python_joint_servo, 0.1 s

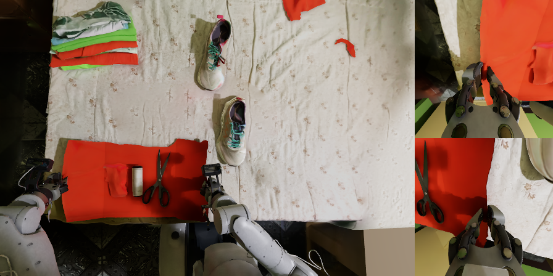R joints -84 -96 45 -95 -91 41 74, 290 82 46, 29 20 -93, 8 -98 -18, 10. L joints 87 -44 -108 -65 48 -34 -60, 323 625 58, 30 -1 -95, -5 -100 0, 9. Camera 442 191 916, 4 -13 -99, -1 -99 13
right.servo_j([-1.459, -1.680, 0.778, -1.654, -1.586, 0.721, 1.297])
right.gripper.move(0.010)
left.servo_j([1.521, -0.762, -1.877, -1.128, 0.843, -0.591, -1.052])
left.gripper.move(0.009)

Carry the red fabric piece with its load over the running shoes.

right.servo_j([-1.473, -1.696, 0.810, -1.762, -1.525, 0.672, 1.333])
right.gripper.move(0.000)
left.servo_j([1.607, -0.767, -1.961, -1.295, 0.715, -0.555, -1.186])
left.gripper.move(0.000)
